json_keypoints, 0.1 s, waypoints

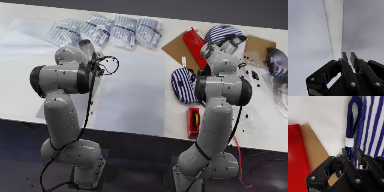R 638 -392 76, -11 29 -95, -33 89 31, 32. L 599 375 54, 2 0 -100, 15 99 0, 17. Camera -105 -14 1126, 47 2 -88, 9 -100 2
{"right": {"points": [651.2, -426.7, 190.0, 646.7, -415.2, 67.8, 629.7, -368.9, 83.8]}, "left": {"points": [596.7, 375.6, 174.2, 601.9, 393.5, 54.2, 596.3, 356.9, 54.2]}}

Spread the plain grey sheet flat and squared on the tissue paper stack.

{"right": {"points": [649.8, -426.2, 190.5, 646.4, -414.8, 68.3, 629.7, -368.4, 84.0]}, "left": {"points": [622.4, 373.4, 167.0, 625.7, 391.6, 47.0, 620.8, 354.3, 47.1]}}
